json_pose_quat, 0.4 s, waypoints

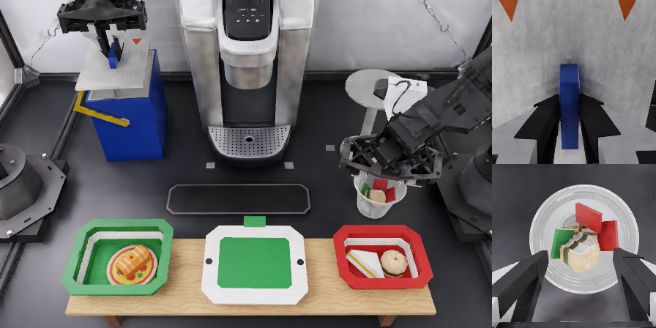R -16 -234 116, 46 -13 -88, -25 -97 1, 48. L 202 261 219, -3 0 -100, 8 -100 -1, 12. Camera -497 0 668, 68 1 -74, 0 -100 -1
{"right": {"position": [-0.016, -0.234, 0.116], "rotation": [0.037, 0.962, -0.119, 0.241], "gripper": 0.048}, "left": {"position": [0.202, 0.261, 0.219], "rotation": [0.003, -0.999, -0.040, 0.013], "gripper": 0.012}}

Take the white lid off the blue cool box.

{"right": {"position": [-0.016, -0.234, 0.115]}, "left": {"position": [0.108, 0.256, 0.284], "rotation": [-0.004, -1.000, -0.028, 0.001], "gripper": 0.000}}
